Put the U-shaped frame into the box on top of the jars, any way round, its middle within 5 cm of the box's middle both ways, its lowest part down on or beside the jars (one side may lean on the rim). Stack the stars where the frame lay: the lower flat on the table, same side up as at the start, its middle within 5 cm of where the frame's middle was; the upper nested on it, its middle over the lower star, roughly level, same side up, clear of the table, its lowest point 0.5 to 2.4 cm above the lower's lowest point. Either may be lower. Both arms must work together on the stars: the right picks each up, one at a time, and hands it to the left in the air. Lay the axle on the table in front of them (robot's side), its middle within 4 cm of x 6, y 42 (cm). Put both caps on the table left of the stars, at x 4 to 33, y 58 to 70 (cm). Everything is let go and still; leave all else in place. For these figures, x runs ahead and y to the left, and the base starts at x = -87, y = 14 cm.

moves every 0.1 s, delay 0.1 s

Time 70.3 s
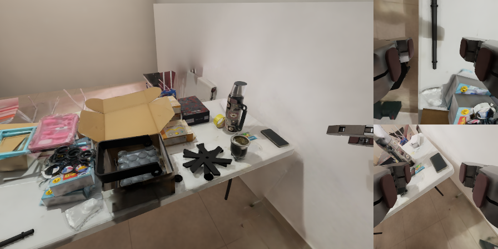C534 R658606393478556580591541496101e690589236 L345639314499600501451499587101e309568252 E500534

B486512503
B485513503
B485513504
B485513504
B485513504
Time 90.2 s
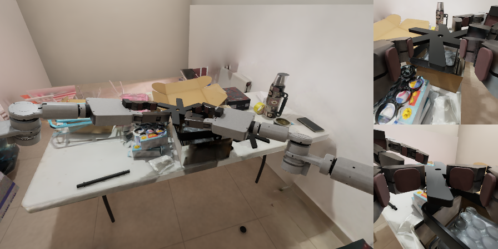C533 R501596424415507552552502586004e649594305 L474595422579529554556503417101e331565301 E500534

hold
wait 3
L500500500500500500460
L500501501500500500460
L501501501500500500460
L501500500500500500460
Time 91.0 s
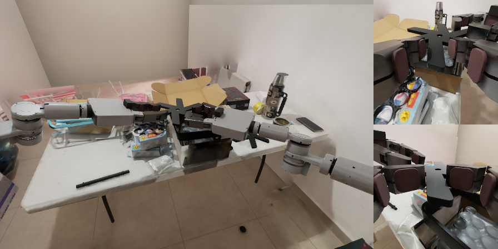C533 R501596424414507551551502586004e649594305 L474595422579529554556503417045e332566301 E500534

L500499500500500500476
L501500501500500500488
L501500502501500500495
R501501501 L502500502501500500495
L502501501500500500495
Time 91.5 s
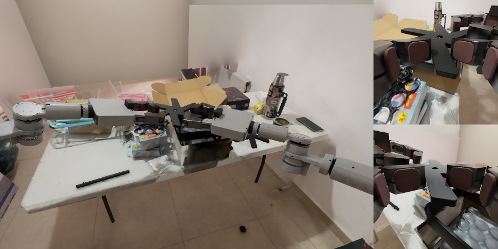C533 R499595422414506550550502586004e648594305 L475596422580528553555502417009e332566302 E500534

L502500501
L502500502
R502500501 L501500502
L501500502
L502500502
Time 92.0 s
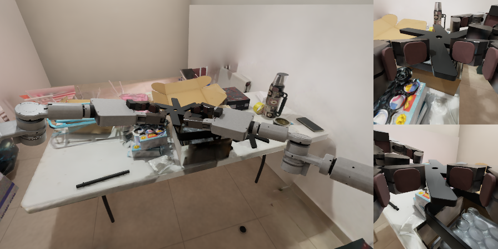C533 R500595423414506550551502586004e649594305 L476596422580528553555502417006e333566302 E500534

L501500502
L501500502
L502500502
L502500502
L501500502
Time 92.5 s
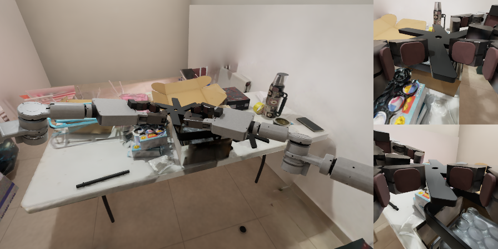C533 R500595423414506551551502586004e649594305 L478596423580528553555502416005e334566303 E500534

L501500502
hold
hold
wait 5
R502501500500501500540
R504501499500501500540
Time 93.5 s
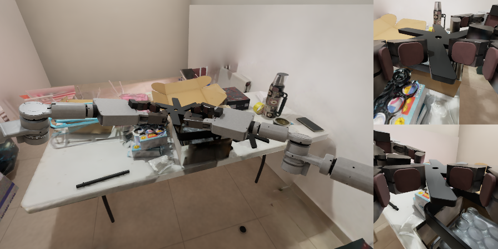C533 R500595423414506551551502586009e649594305 L478596423580528553555502417005e335566304 E500534

R503500499500500500540
R502500499500500500540
R503500499500500500540
R503500498500500500524
R502500499500500500509e500507497
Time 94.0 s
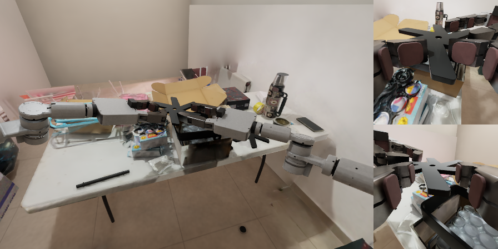C533 R503596424415507552552502585097e650595304 L477596425579528554556502417005e334566304 E500534

R502501499e499508497
R503500499
R502500499
R502500499
R502500498
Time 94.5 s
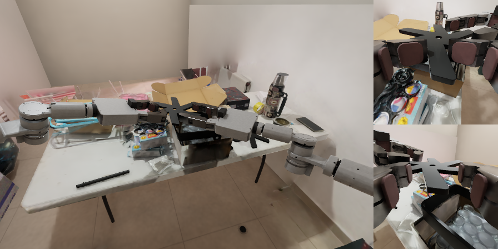C533 R504596423415507552552502585101e650596303 L477596425579528554556502417005e334566304 E500534

R502500498
R502500499
R502500499
R502500499e500506497
R502500498e500507497
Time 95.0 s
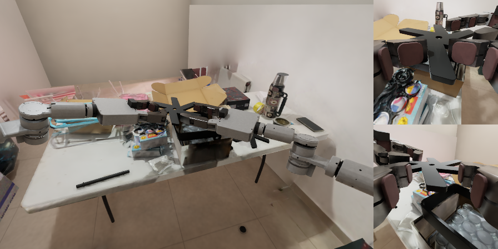C533 R505595422415507552552502585101e651596302 L477596425579528554556502417005e334566304 E500534

R502500499
hold
hold
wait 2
R521505490e514506484
R558515468e539513454
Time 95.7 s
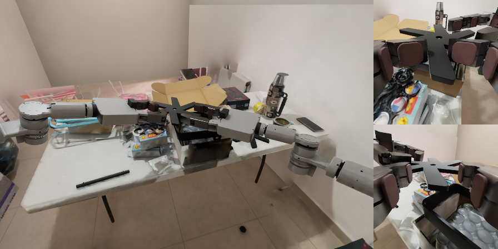C533 R506596421414506551552502586101e653598299 L477596425579528554556502417005e335566304 E500534

R564518463e543511448
R534511484e521504473
R509505498
hold
hold
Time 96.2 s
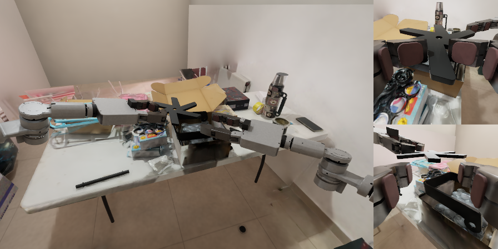C533 R526602411415507552553503585101e664602285 L477596425579528554556502417005e334566303 E500534

hold
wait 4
L492502500e496500496
L470507500499498500496e486504485
L444514499498495499496e473508471
L422519495497494498496e465510457
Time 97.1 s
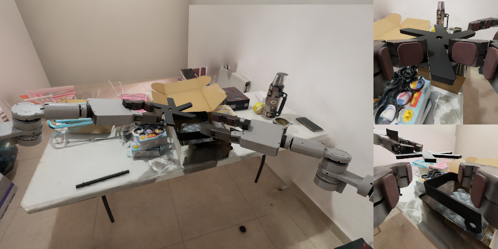C533 R526601411415507552553503585101e664602285 L468597425578528556558502418005e330567298 E500534

L405523489497493498496e461510444
L397523481497492498496e462508434
L393519476498490498496e465504427
L397514472500490499496e472500426
L407510469500491499496e480496430
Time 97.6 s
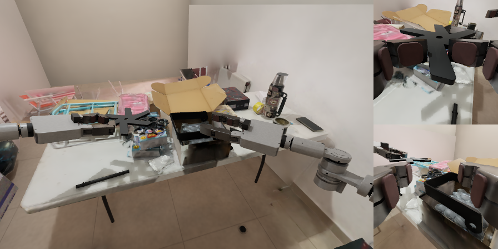C533 R525601411415507552553503585101e664602285 L417608416571528565568497427005e312571268 E500534

L422505470500492499496e487494439
L441502475500493500496e493494452
L466501485501496501496e497495471
L487501494e499498489
L498500499
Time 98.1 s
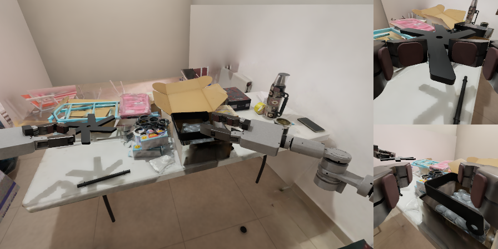C533 R525601411415507552553503585101e664602285 L386609404563527573576497435005e306569242 E500534

hold
hold
hold
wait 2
L500505501e500501503
L500520505499501499496e501504511
